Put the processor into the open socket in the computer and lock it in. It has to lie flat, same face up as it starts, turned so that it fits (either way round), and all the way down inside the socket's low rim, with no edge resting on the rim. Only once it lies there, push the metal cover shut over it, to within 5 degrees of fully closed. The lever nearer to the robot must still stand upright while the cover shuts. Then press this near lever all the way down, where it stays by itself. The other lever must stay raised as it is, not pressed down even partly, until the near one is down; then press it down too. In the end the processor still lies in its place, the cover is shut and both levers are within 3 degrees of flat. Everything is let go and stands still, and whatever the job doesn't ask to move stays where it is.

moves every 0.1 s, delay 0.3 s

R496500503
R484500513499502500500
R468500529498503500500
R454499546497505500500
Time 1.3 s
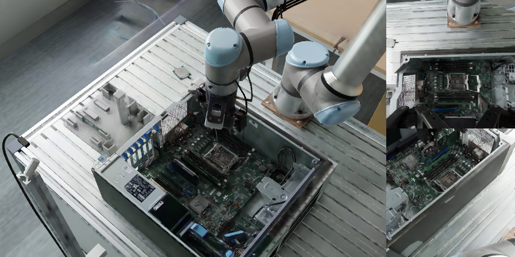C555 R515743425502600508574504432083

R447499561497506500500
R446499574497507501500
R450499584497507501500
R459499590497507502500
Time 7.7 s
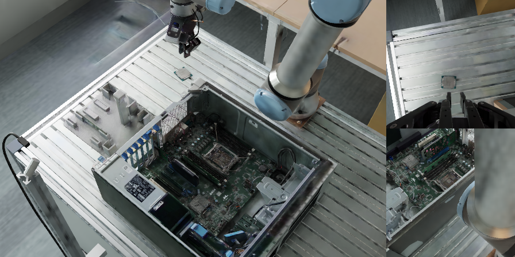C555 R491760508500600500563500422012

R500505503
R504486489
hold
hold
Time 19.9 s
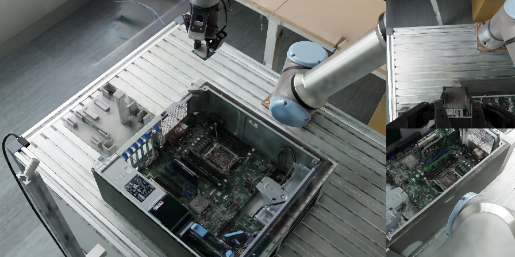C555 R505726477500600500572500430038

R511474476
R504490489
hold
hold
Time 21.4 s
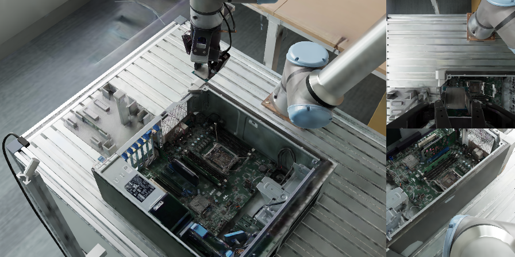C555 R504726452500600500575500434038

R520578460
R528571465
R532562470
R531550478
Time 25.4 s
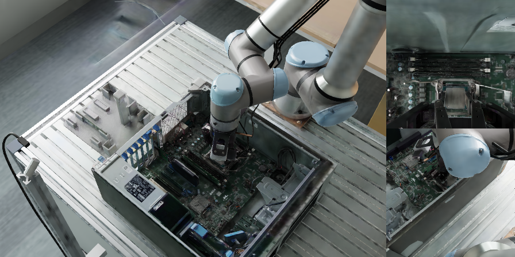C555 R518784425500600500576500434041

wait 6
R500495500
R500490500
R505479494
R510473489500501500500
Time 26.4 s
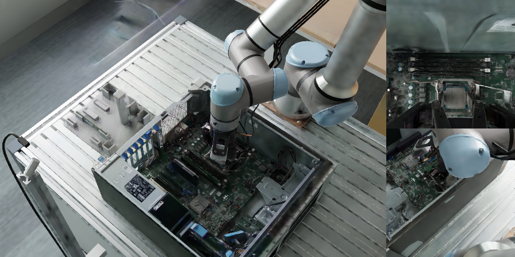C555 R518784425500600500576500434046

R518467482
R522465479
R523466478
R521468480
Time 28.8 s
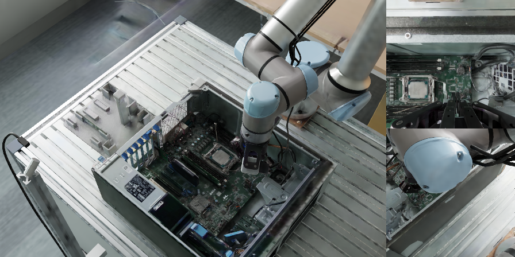C555 R536773409500600500575500434000

R488485510
R489488509
R491493507
R492494507
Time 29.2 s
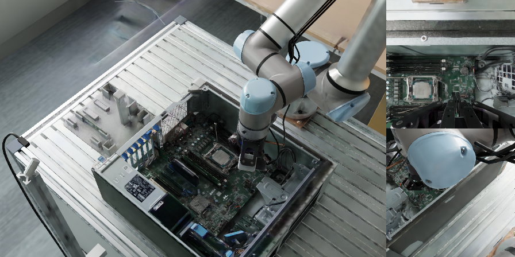C555 R534772411500600500575500434000

R492496506
R493496506
R495497504
R491489507
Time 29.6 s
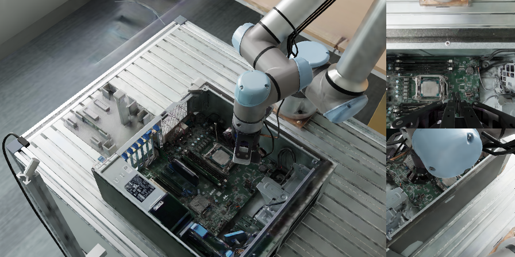C555 R531769414500600500575500434000

R485480512
R487483510
R494493505
R500500500
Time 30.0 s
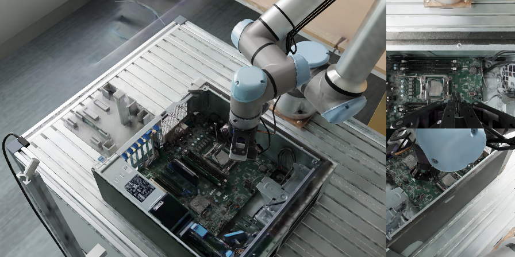C555 R529768415501600500575500434000

hold
R494500508501500500500
R479501527504500498500
R464502552507500496500
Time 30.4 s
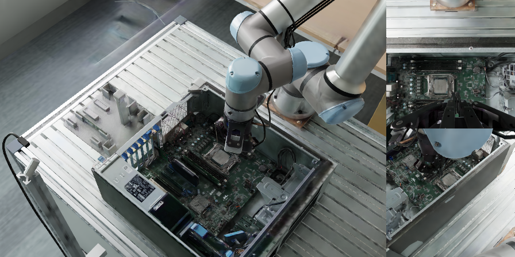C555 R526764418500600500575500434000

R458502568508500494500
R465501568507500493500
R478500550504500494500
R490500524502500497500
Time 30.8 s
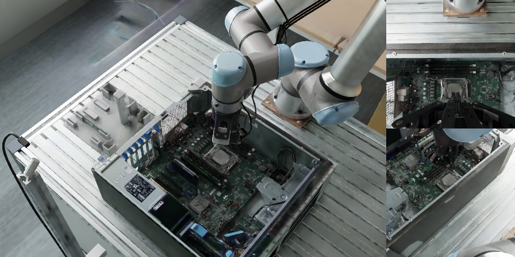C555 R517764430503600506575501434000

R497500506
hold
hold
hold
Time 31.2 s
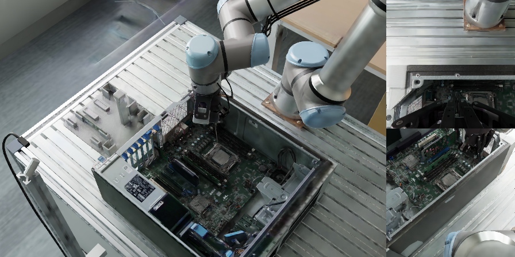C555 R510764446510599510575500434000

R500505500
R501511500
R502513500
R506510497
R510507493
R508505494
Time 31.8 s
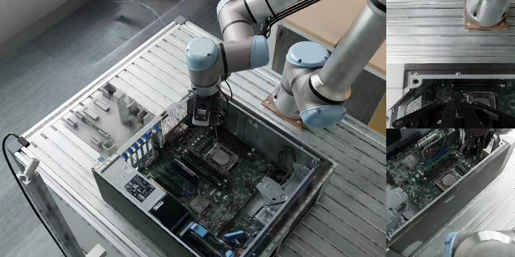C555 R510767446509599511575500434000

R508502493
R510500492
R514500489
R510500493
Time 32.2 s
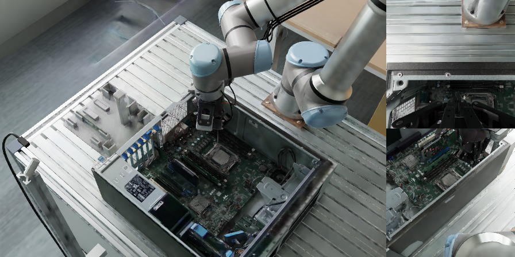C555 R512769444509599511575500434000

R509501493
R511502491
R514502488
R509502493
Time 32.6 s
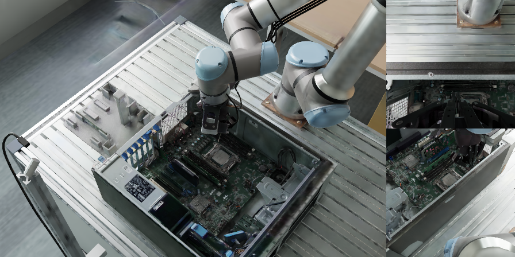C555 R515769441509599511575500434000

R508503494
R509505493
R512507489
R508505493
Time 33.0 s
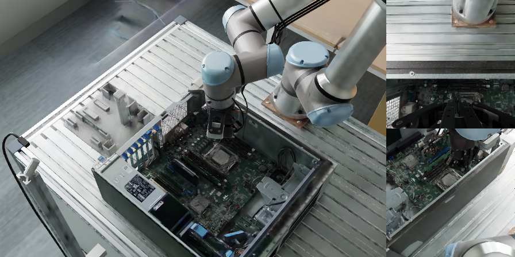C555 R519769438509599511575500434000

R508506494
R508508494
R511510491
R508508494
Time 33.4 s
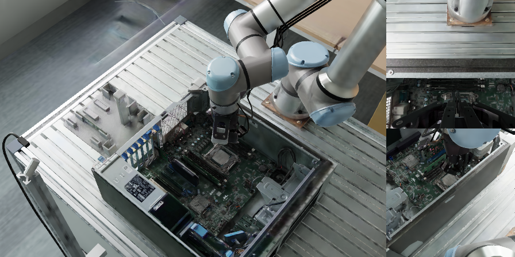C555 R522771435509599511575500434000

R506508495
R505509496
R506510495
R505509496
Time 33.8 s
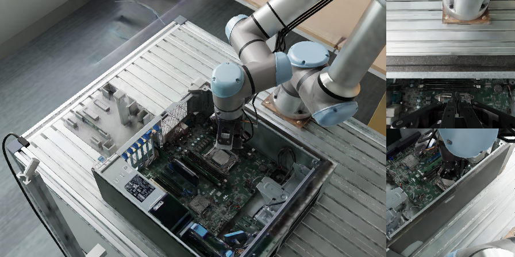C555 R525774432509599511575500434000

R504507497
R504507498
R504507498
R504507498
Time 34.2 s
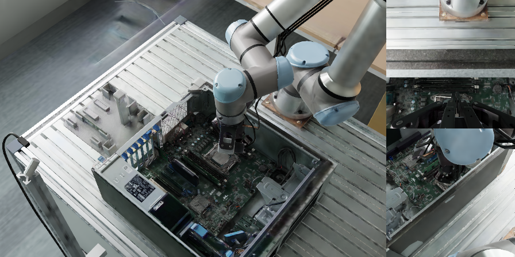C555 R526777431509599511575500434000

R503506498
R503505498
R503505498
R503505498
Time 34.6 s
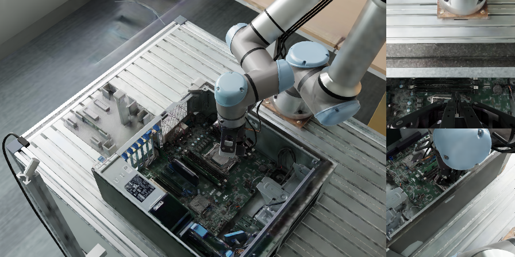C555 R527779430509599511575500434000

R502504499
R502503499
R502503500
R502503499
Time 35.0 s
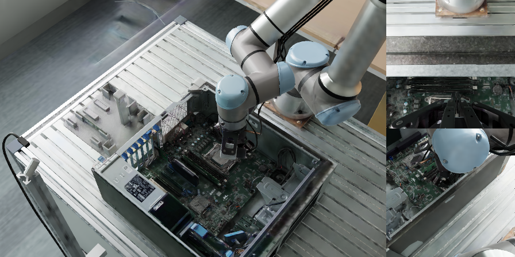C555 R527780429509599511575500434000

R502503499
R502503499
R502503499
R502504499
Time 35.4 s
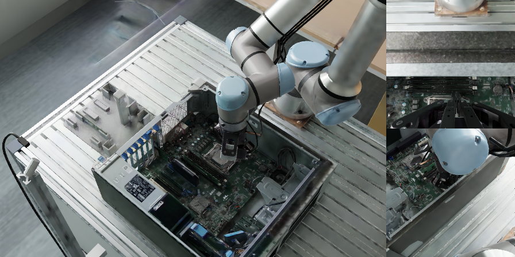C555 R528781429509599511575500434000

R502503499
R503503500
R503502499
R503503499
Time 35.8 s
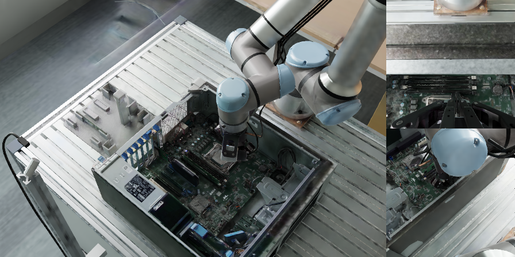C555 R528782429509599511575500434000

R502503499
R502503499
R502502499
R502501500
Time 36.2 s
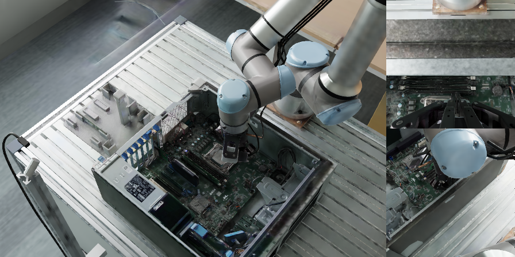C555 R529783428509599511575500434000

R502501500
R502501500
R502501500
R502501500
R502501500
R502501500
R499494500499500500500
R496486499498500501500
R483474498497500502500
R474469496496500503500
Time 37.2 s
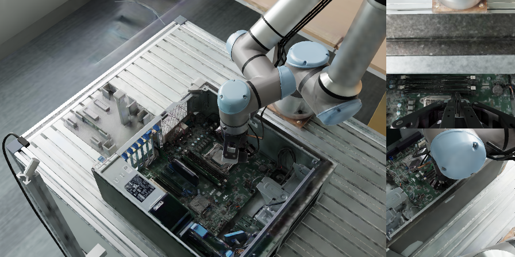C555 R529783428509599511575500434000

R473477497497500503500
R480490498497500502500
R484498498498500502500
R483498498
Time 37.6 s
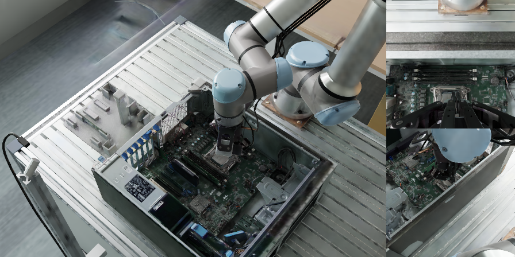C555 R522774427506600507575500434000

R483498498498500502500
R483499499
R489499499
R489500498499500501500
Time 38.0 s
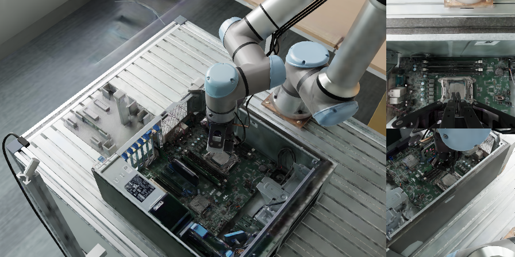C555 R516773426504600504575500434000

R488501498498500502500
R484502498
R484502498498501501500
R485502498
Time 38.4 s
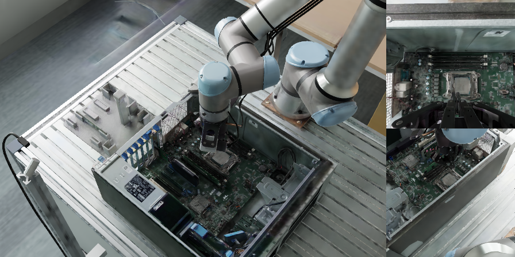C555 R511772425502600503575500434000

R490502498499500501500
R493505499
R494507499
R495510499
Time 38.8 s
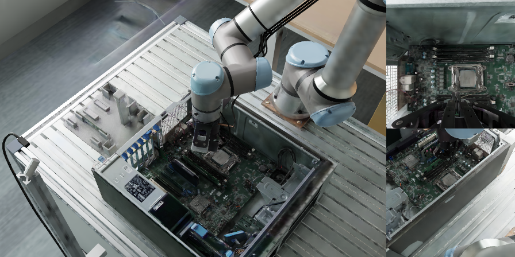C555 R506773425501600501575500433000

R497506500
R498506500
R500506501
R500508501
